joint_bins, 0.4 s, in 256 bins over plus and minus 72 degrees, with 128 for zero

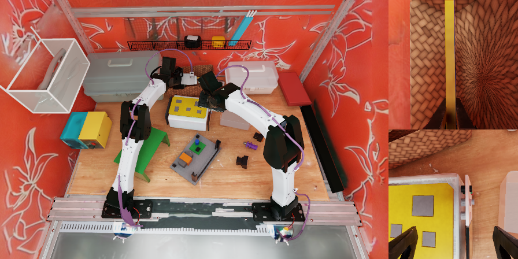R joints 36 117 103 -46 15 43, 439 -36 143, 55 9 -83, -13 -97 -19, 69. L joints -16 149 133 -23 15 76, 647 86 92, 66 -45 -61, -69 -5 -72, 7. Camera -117 12 845, 51 3 -86, 2 -100 -2

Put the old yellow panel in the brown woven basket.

128 128 128 128 128 128 33 128 128 128 128 129 127 99
